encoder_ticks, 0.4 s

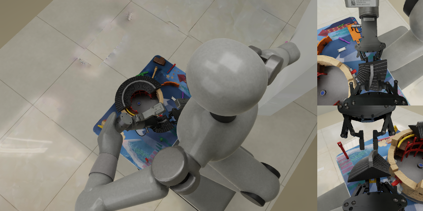R joints -16 45 -55 -100 16 -9 6, 177 2 141, 36 81 -46, 89 -44 -8, 15. L joints -55 48 98 -104 -22 8 -51, 201 46 206, -36 -57 -74, -89 44 9, 16. Camera 14 285 1431, 19 -23 -95, -78 -63 0
1869,2565,1420,909,2226,1945,2115,15,1417,2599,3163,867,1799,2142,1470,16

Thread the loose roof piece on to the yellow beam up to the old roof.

1869,2565,1421,910,2225,1945,2116,0,1418,2598,3160,866,1797,2140,1470,17
